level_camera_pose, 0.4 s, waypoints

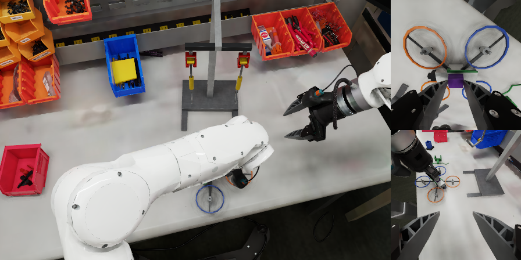R 254 747 416, -61 79 6, 8 -1 100, 64. L 47 852 335, -18 97 19, -76 -2 -65, 30. Camera 916, 0 88 47, 100 0 0
R564687354439579506508499600064 L512713334482597519424498435030

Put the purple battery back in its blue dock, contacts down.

R564687354439579506508499600065 L512713334482596519424499435000
